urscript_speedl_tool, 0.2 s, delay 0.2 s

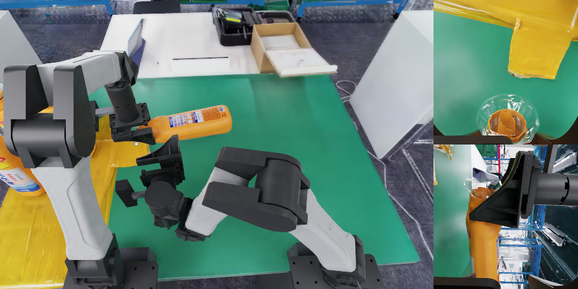R -95 547 382, -20 0 98, 0 -100 0, 74. L -184 594 462, 0 100 -6, -29 6 96, 61. Camera 736, 1 81 58, 100 -1 0

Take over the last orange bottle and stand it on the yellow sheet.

speedl(in_tool([-0.001, 0.000, -0.001, 0.00, 0.00, 0.00]), a=5) # right
rq_move(1) # right
speedl(in_tool([0.044, -0.014, -0.015, 0.01, 0.00, 0.06]), a=5) # left
rq_move(187) # left
